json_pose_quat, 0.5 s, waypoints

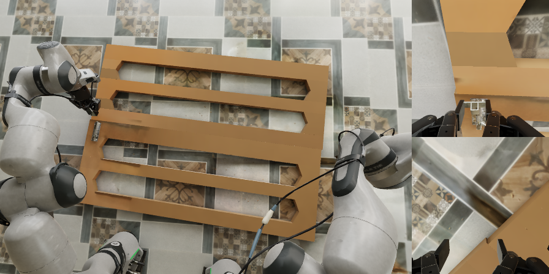R 628 -605 121, 0 0 -100, -75 66 0, 68. L 579 540 81, -45 -2 -89, 8 -100 -3, 33. Camera 477 -104 1003, 11 9 -99, 22 -97 -6
{"right": {"position": [0.628, -0.605, 0.121], "rotation": [0.001, 0.410, -0.912, -0.002], "gripper": 0.068}, "left": {"position": [0.579, 0.540, 0.081], "rotation": [0.002, -0.971, -0.044, 0.234], "gripper": 0.033}}

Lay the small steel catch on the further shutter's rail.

{"left": {"position": [0.581, 0.538, 0.073], "rotation": [-0.008, -0.972, -0.032, 0.231], "gripper": 0.000}}
